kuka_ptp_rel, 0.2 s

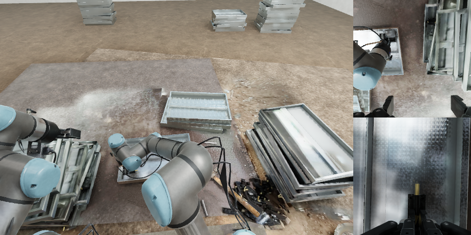R joints 129 -53 91 -128 -90 -54, 435 213 28, 0 1 -100, -100 -5 0, 10. L joints 72 -126 110 -102 -82 -16, 376 363 449, 49 -1 -87, -1 100 -1, 88. Camera -71 -48 1001, 69 -4 -72, -6 -100 0

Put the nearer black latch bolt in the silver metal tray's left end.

R: PTP_REL {A1 0.04, A2 0.02, A3 0.13, A4 -0.35, A5 -0.15, A6 0.04}
R: GRIP(46.3)
